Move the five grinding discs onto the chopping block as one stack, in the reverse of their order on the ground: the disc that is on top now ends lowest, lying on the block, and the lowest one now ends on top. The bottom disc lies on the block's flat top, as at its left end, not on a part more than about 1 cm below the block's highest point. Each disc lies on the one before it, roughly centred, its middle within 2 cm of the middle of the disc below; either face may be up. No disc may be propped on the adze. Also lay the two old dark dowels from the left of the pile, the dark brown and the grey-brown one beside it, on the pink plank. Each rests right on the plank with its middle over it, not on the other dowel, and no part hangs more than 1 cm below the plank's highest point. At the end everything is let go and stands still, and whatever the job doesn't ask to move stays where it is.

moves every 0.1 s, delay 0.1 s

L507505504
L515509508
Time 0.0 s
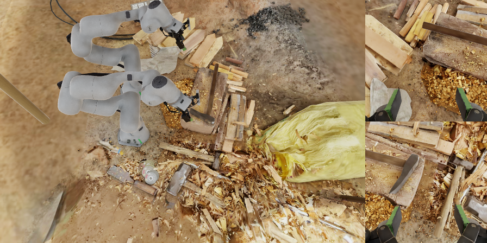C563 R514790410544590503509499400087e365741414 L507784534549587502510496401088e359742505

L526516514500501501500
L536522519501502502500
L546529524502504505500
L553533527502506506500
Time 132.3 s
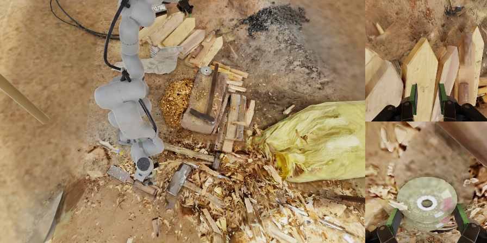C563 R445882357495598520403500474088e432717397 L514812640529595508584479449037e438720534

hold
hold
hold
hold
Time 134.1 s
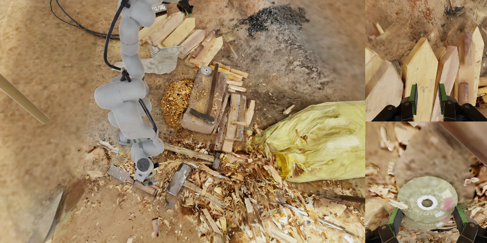C563 R445882358495598521403501475085e432717398 L514812640529595508584479449037e438720534

R503470490
R503463488
R502460488497500500490
R500461489496501500490
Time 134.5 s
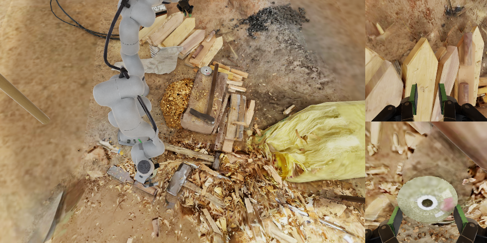C563 R447877355495597523404502473085e430716402 L514812640529595508584479449037e438720534

R497471492496502500490
R494481495497502501490
R492489498497502501490
R491493499498502502490
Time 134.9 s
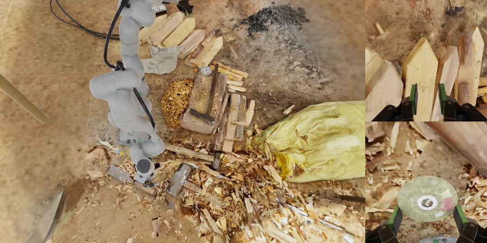C563 R449870353497597522404503473085e426715409 L514812640529595508584479449037e438720534

R491495499498502502490
R491495499498502502490
R491495499498502502490
R491495499498502502490
R491495498497502502490
R491495498497502502490
R491495498497502502490
R491495498497501502490
R492495498497501502490
R494495499
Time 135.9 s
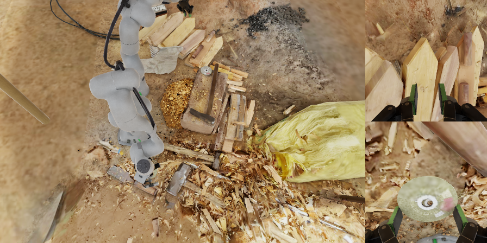C563 R448869353496597522404502473085e426715409 L514812640529595508584479449037e438720534

R495495500
R495495500
R495495500
R495495500
R495495500
R496496501
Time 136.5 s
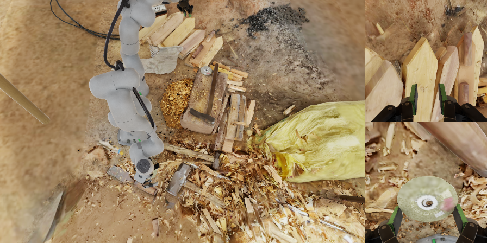C563 R448869353495598521404501473085e425715410 L514812640529595508584479449037e438720534

R498497503
R499498503
R500499503
R500500502
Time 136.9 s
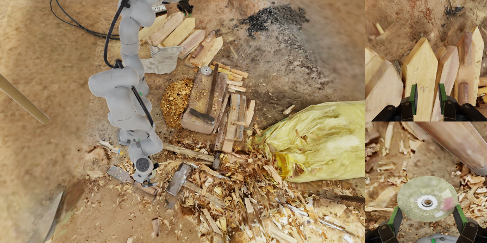C563 R447868353495598520403501474085e424715412 L514812640529595508584479449037e438720534

R499501502
R499501502
R499501502
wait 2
R504492497
R508484493
R516471488500498500490
R523461482500496500490
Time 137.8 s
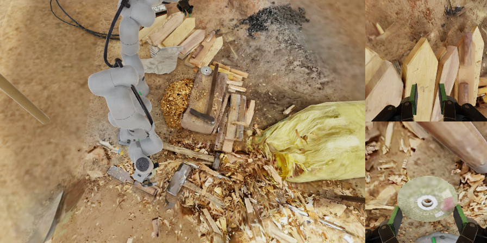C563 R447866353495598520403501474085e423714414 L514812640529595508584479449037e438720534

R535452483500493499490
R545447486499491499490
R560448499500490499490
R573451511500489499490
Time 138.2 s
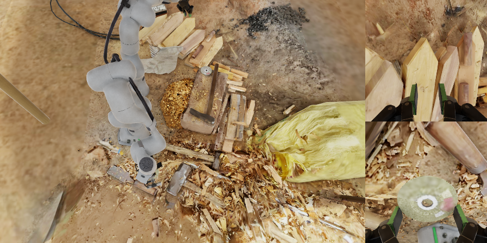C563 R454853349493598519405500468085e420715421 L514812640529595508584479449037e438720534

R583459526501488498490
R589465536501487497490
R590470542502487497490
R590471544503487497490
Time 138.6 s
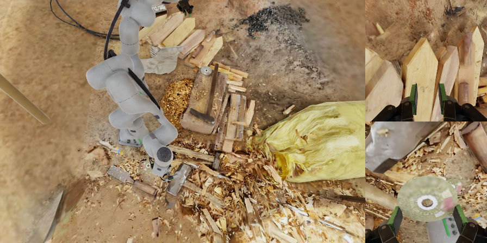C563 R475841355491598516410499456085e418715426 L514812640529595508584479449037e438720534

R589472546503488498490
R590472547504488498490
R588475553504488498490
R587479558505487498490
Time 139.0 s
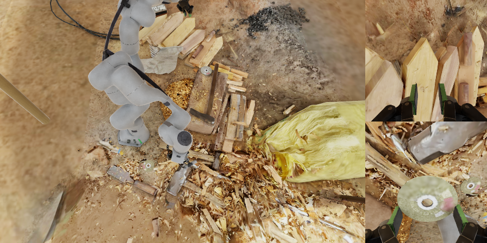C563 R497831367490599512416498445085e419715428 L514812640529595508584479449037e438720534

R583484566506487499490
R579487573506487499490
R572490581507487500490
R566492587507487500490
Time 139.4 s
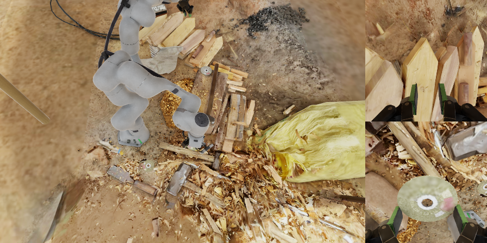C563 R516824384490599509424498435085e422715427 L514812640529595508584479449037e438720534

R556495593507487500490
R549497597507487500490
R540499601507487501490
R533501604507486501490
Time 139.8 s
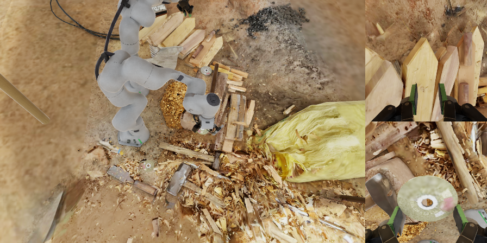C563 R529820408489599506433498426085e425715427 L514812640529595508584479449037e438720534

R526503607508486501490
R521504608508487501490
R518505609508487502490
R517506610508487502490
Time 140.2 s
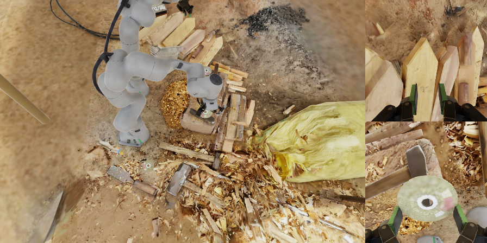C563 R532820434489599504444497417085e427715428 L514812640529595508584479449037e438720534

R517506612508487502490
R517507613508487502490
R517508613508486502490
R518508612507486502490
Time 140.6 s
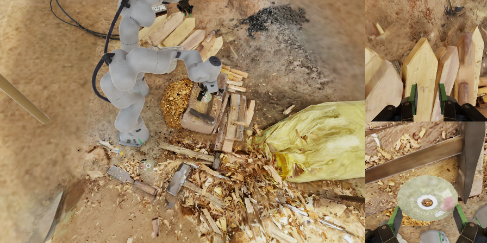C563 R533820462488599502455497411085e432715429 L514812640529595508584479449037e438720534

R517509613507486502490
R517509614507486503490
R516509615508486503490
R514510616508487504490
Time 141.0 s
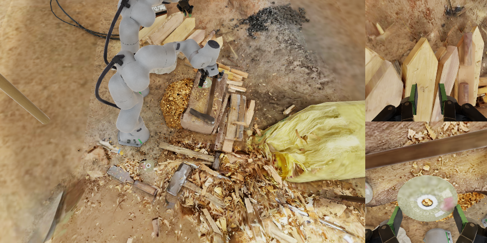C563 R535820489490600499467496406085e444717429 L514812640529595508584479449037e438720534

R513519609508488505490
R512528601507489506490
R511541583506490507490
R510550568505492508490
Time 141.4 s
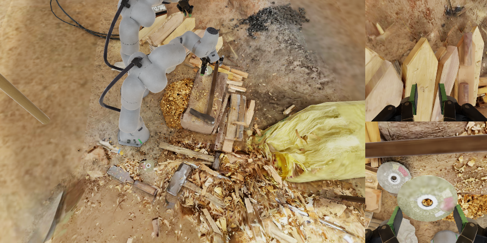C563 R537822515493600500479499402085e461724432 L514812640529595508584479449037e438720534

R510553550504495508490
R509552540504497507490
R506541532504499506490
R504532529505499505490
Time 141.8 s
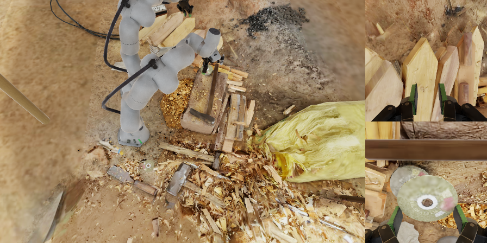C563 R540834524490599499485498401085e474733436 L514812640529595508584479449037e438720534

R501523527505500504490
R500518525505500503490
R499516524504499503490
R499517523504499503490
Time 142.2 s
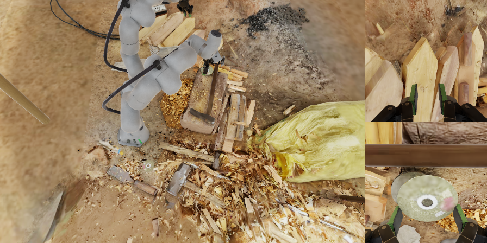C563 R541838526489599500485498401085e477735437 L514812640529595508584479449037e438720534

R498517523504499503490
R498518523504500503490
R498517523504500503490
R498517523504500503490
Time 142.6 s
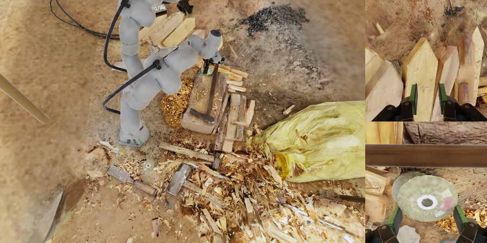C563 R541838526489599500485498401085e477735437 L514812640529595508584479449037e438720534

R498517523504500504490
R498517523504500504490
R498517523505499504490
R498517523505499504490
R498517522504499504490
R498516522504499504490
R498516522504499504490
R498516522504499504490
R497516522504499504490
R497517522504499504490
R497517520504499504490
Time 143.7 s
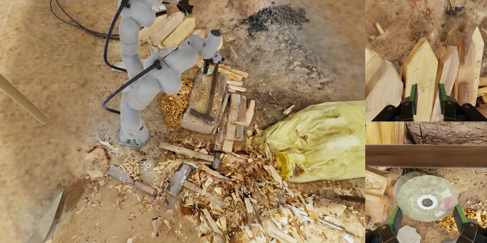C563 R542838527489599500485498401085e477736438 L514812640529595508584479449037e438720534

R498516517504500503490
R498515515503500503490
R498514514503500503490
R497513514503500503490
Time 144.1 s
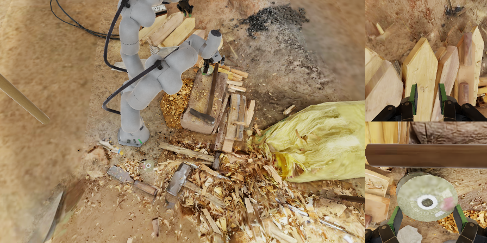C563 R542839528489599501485499401085e478737438 L514812640529595508584479449037e438720534

R497513514503500503490
R497514514503500503490
R497514514503500503490
R497514514503500503490
R497514514503500503490
R497514514503500503490
R497512512503500503490
R498509509502500503490
R499504505
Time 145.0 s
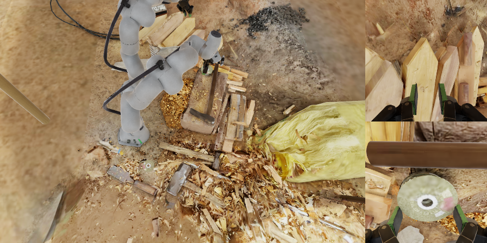C563 R541842531487599502485501401085e479738439 L514812640529595508584479449037e438720534

R500500503
R499498501
R499497501
R498498500
